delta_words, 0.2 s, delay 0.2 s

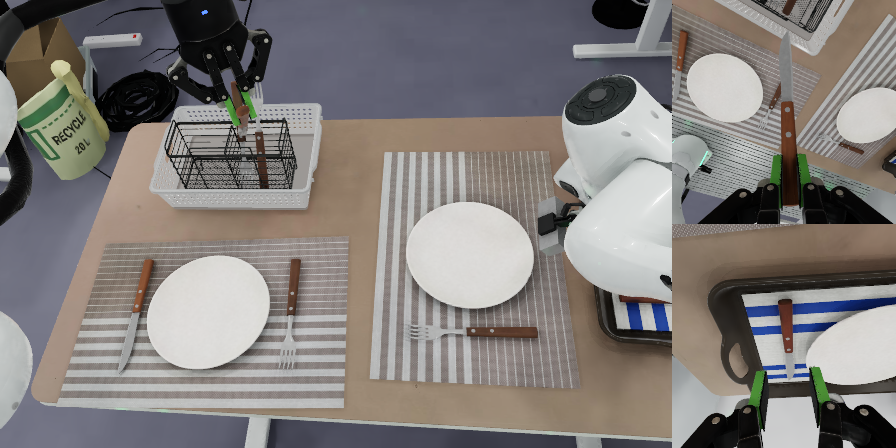R 349 755 427, 40 91 -4, 11 0 99, 41. L -184 529 559, 11 97 -20, 91 -2 41, 16. Camera 867, -9 82 57, 99 12 0

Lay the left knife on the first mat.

R close 1 L right 50 away 5 ccw 8 tipright 1 close 16
